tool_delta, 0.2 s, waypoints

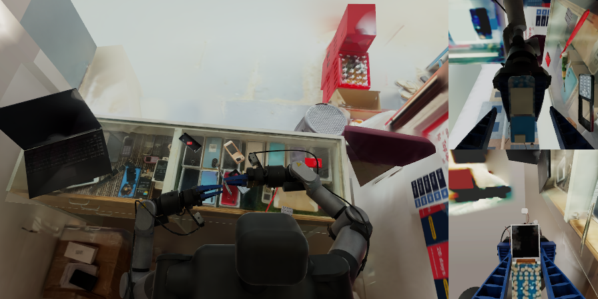R -8 1032 358, -100 -2 -7, -2 100 -1, 35. L -39 1033 326, 97 1 25, -1 100 -1, 64. Camera 1172, -2 90 43, 100 2 0

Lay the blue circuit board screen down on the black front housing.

R499500501500499500489 L501500518500500500499
